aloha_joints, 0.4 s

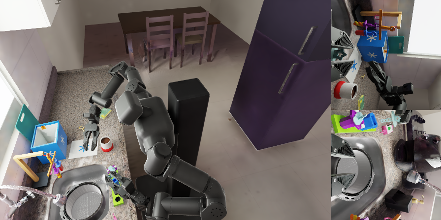R joints -56 -89 81 -128 -57 -2 28, 361 -118 164, 24 87 -42, 97 -26 1, 30. L joints 64 37 13 -145 28 -9 -30, 247 107 190, 61 -79 -5, -79 -61 7, 24. Camera 96 690 1164, -19 -70 -69, -96 26 0
[1.121, 0.643, 0.235, -2.535, 0.483, -0.165, -0.530, 0.22, -0.971, -1.555, 1.422, -2.237, -1.001, -0.036, 0.495, 0.28]

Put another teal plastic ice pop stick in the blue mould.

[1.106, 0.646, 0.194, -2.501, 0.459, -0.227, -0.540, 0.00, -0.971, -1.555, 1.422, -2.237, -1.001, -0.036, 0.495, 0.28]
